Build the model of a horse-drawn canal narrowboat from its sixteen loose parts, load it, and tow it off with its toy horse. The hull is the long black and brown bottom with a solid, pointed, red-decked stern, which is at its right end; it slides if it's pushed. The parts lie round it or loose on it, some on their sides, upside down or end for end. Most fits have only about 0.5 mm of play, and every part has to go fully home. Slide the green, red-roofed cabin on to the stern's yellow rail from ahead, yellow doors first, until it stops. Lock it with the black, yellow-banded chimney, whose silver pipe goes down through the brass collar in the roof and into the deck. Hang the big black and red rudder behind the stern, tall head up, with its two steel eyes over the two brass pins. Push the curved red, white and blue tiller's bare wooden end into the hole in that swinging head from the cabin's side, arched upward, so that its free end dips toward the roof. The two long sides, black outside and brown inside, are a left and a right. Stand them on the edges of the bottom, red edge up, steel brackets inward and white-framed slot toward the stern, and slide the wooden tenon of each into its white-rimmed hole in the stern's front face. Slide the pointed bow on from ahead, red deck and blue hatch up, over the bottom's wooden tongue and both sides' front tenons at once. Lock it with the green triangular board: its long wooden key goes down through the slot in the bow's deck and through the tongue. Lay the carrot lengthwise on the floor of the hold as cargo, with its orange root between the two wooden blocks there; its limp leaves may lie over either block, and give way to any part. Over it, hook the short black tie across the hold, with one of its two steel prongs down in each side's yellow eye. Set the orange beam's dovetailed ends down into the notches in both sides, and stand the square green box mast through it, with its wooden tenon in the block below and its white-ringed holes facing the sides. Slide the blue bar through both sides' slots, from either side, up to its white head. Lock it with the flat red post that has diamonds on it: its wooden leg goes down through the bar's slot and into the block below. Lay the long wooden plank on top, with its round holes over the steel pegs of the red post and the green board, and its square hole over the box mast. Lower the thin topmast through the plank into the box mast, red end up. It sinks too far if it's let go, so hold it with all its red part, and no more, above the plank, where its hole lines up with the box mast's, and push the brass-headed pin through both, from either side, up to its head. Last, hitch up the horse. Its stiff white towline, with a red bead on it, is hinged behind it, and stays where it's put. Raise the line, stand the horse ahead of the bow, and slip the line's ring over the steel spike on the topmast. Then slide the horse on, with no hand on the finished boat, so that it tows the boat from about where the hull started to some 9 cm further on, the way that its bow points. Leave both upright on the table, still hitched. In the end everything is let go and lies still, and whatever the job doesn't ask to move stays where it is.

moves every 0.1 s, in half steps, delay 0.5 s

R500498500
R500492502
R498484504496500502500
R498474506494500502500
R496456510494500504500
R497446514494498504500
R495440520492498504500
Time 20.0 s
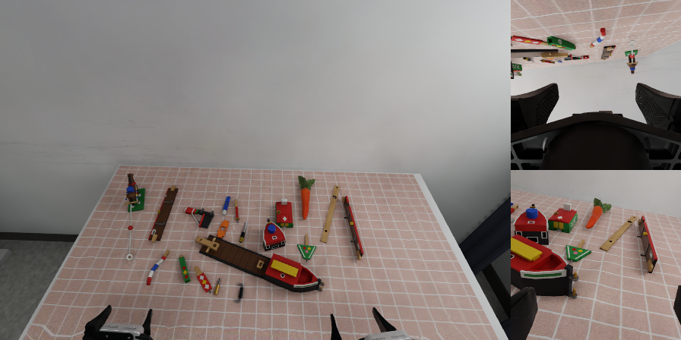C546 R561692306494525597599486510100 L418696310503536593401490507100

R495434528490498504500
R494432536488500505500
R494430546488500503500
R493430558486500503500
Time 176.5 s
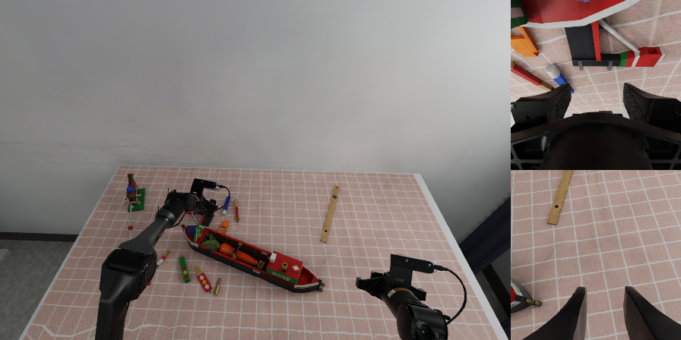C546 R579677323514573567598499479026 L452715411517582555404500529067

L509554520
L507550516
L507532512
L504516510
L504504508
L502500504
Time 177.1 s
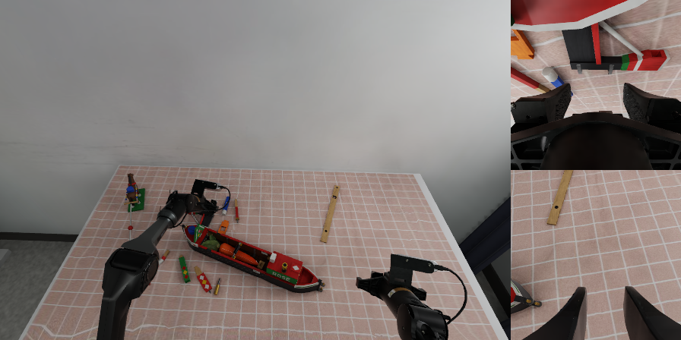C546 R579677323514573567598499480026 L453720413517582555404501528067

hold
hold
hold
hold
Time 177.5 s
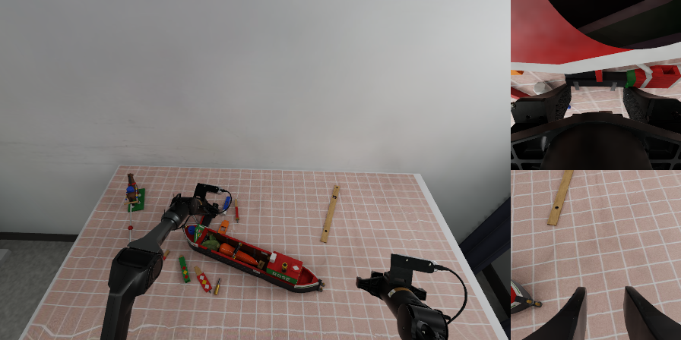C546 R579677323514573567598500479026 L453726414517582555404501528067

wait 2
L502498500502500500460
L502498500500500500460
L502500500500500500460
L500500498500500500460
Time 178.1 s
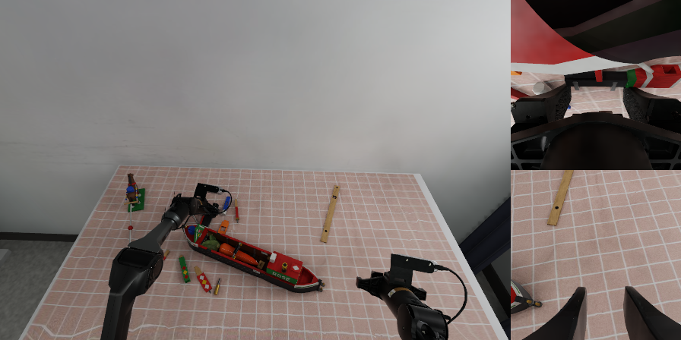C546 R579677323514573567598500479026 L454726415517582555404501529067

L500500498500500500460
L498502498500500500460
L498484498
L498468498
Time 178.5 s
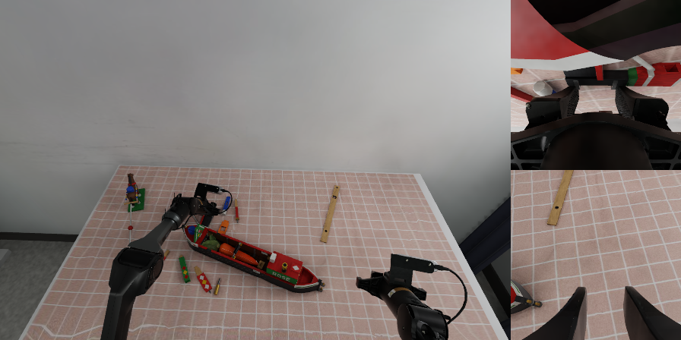C546 R579677323514573567598500479026 L454726415517581556404500529047

L498450496
L498430498
L496438502
L496454502
L494474502
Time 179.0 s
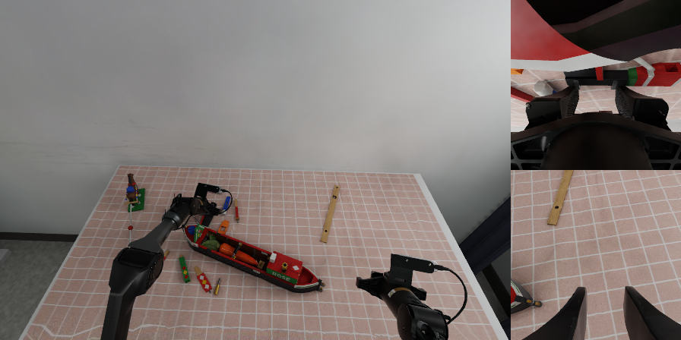C546 R579677323514573567598500479026 L454726415517582555404501529047

L494484500
L494484500
L494484502
L496486502
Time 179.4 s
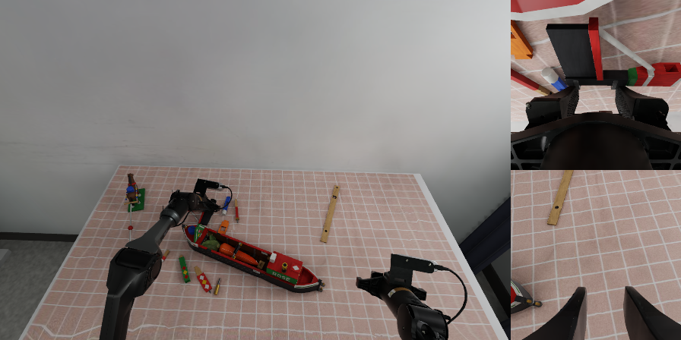C546 R579677323514573567598500479026 L454719414518582555405501530047

L498488502
L500492502
L500496502
hold
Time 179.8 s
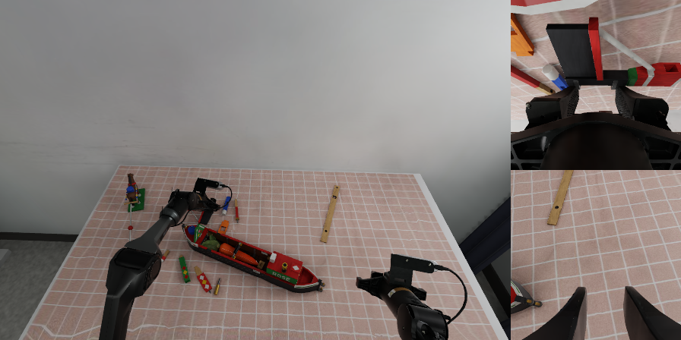C546 R579677323514573567598500479026 L454718414518582555405501530047

hold
hold
L506472496498498496490
L512444493498496490490
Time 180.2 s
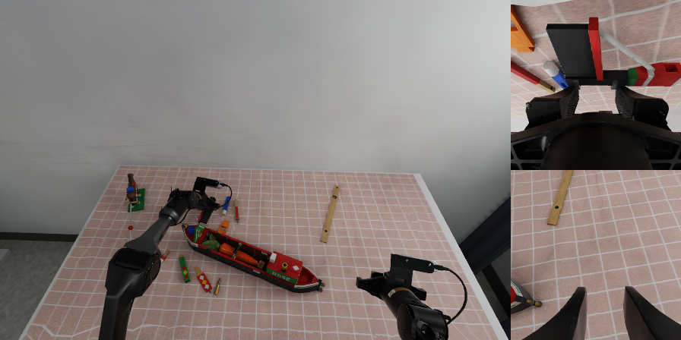C546 R579677323514573567598500479026 L454717414518581555405501530047

L531432480495486474490
L549430472490476460490
L562440461483468449490
L572454448477466443490
L579460438471464439490
L581458432467462436490
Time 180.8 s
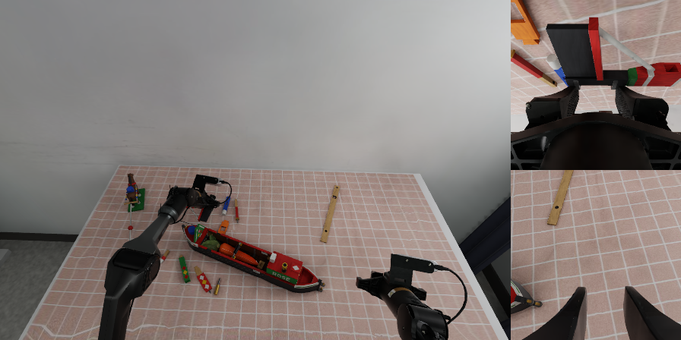C546 R579677323514573567598500479026 L455712414519582555404503528047

L581456428461460434490
L580454424457460432490
L576456420453462434490
L574460416451462434490
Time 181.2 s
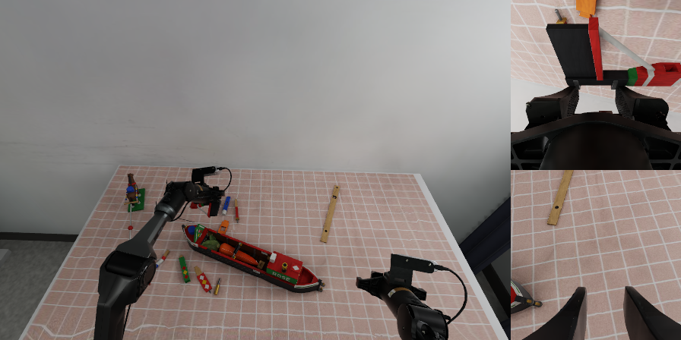C546 R579677323514573567598500479026 L464700409530579554405530509047

L570462412447464439490
L566464413443464439490
R482494507498482490500 L562468411439466443490
R465490516497466482500 L558470409437466445490
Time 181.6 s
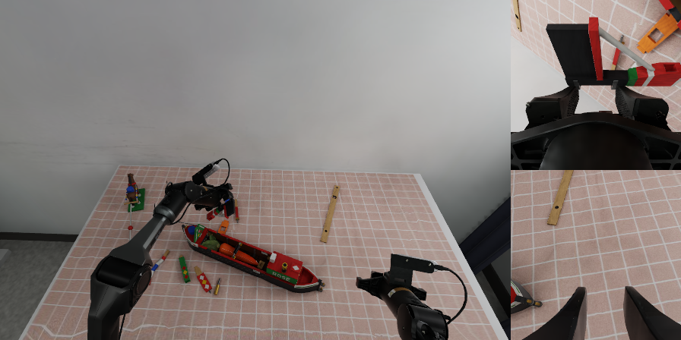C546 R579677323514573567598500479026 L476691398546575548423561479047

R445484523497450474505 L554474407433468447490
R433482525499440470505 L550476407431468449490
R423478524498434466506 L546480408430468451490
R417478522500428462500 L542482408428470453490
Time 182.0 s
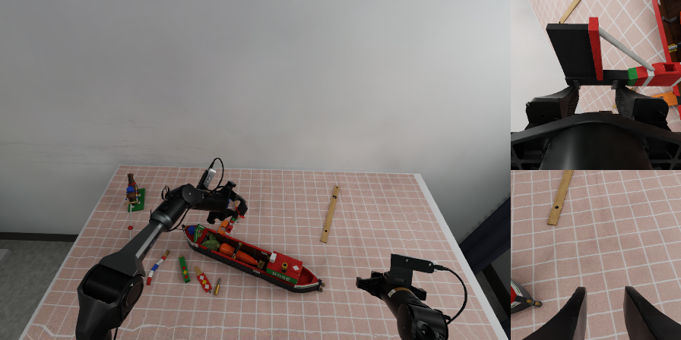C546 R579677323514573567598499480026 L487682385561568540455571446047

R411478518502426460500 L538486408426472456490
R411480514504426460500 L534488408424472458490
R408480509504426460505 L530490408422474460490
R408480505506426460505 L526492411420474462490
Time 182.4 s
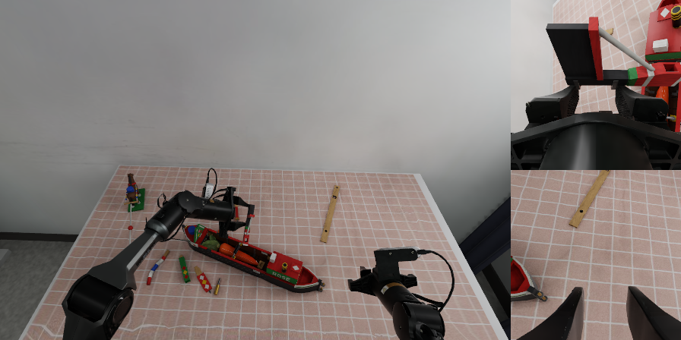C546 R571672326506571571599485507031 L495676370572561531488556418047

R406480499510426459505 L522496415420476466490
R404480495512426459500 L520500419420476468490
R403480489514426461500 L516504425425478472490
R405480485516426461500 L513506429429480475490
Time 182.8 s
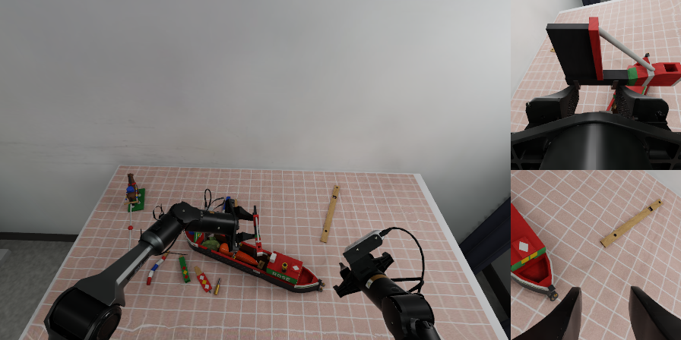C546 R557667329491569572581463545035 L501672356581553523514520403047

R405480477518428461500 L509510435433482477490
R405480473520428463500 L507514440435482479490
R410484470520432465500 L506536456447486485490
R416484468522434465500 L504554468461492490490
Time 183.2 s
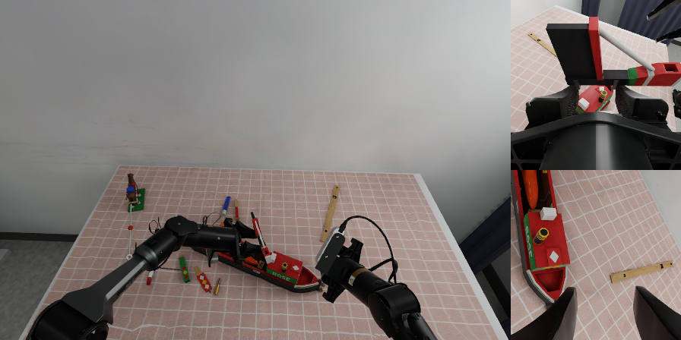C546 R541663329477568569545445570040 L504671344587546516529476407047

R426488468521440469500 L503544482478496493490
R434488467519446473500 L504530490486500497490
R459496480511466483500 L506520494490500498490
R478504491506484490500 L506518494492502498490
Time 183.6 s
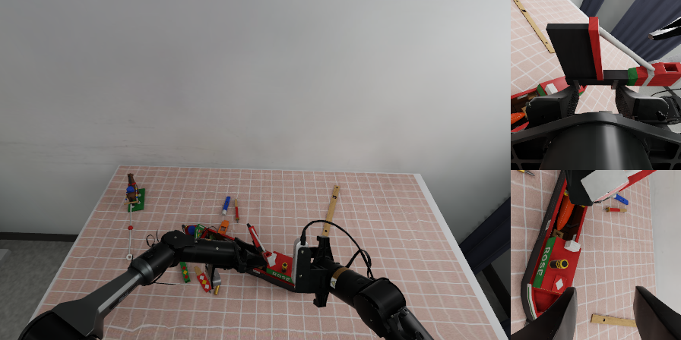C546 R526659325462567564502432573040 L505672334591540512535444425047

R488508497500494496500 L504516494492502498490
R494508500 L504518494492502498490
R494508500 L504514494492502500490
R496508500 L502510496
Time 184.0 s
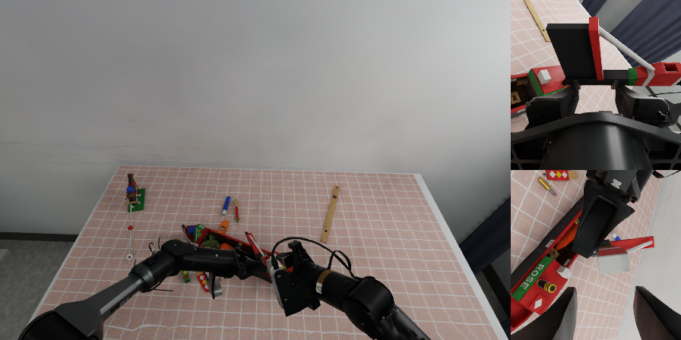C546 R514655320452566558467426558040 L504676332592539511536436432047

R496506500 L502504498
R498504500
hold
hold
